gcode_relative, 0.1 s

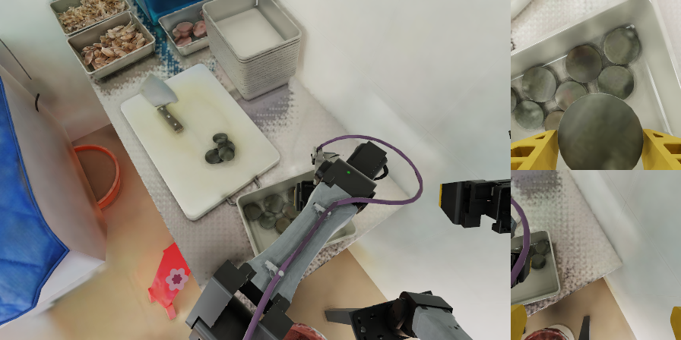R 176 -279 357, 63 -14 -76, -15 -99 5, 93. L 289 -102 120, 33 -2 -95, -24 -97 -6, 50. Camera 93 85 750, 43 -10 -90, -22 -97 0

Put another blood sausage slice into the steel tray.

T2 G91 G1 X-7.6 Y-2.1 Z-15.4 A-0.2 B0.2 C1.7 S45.8
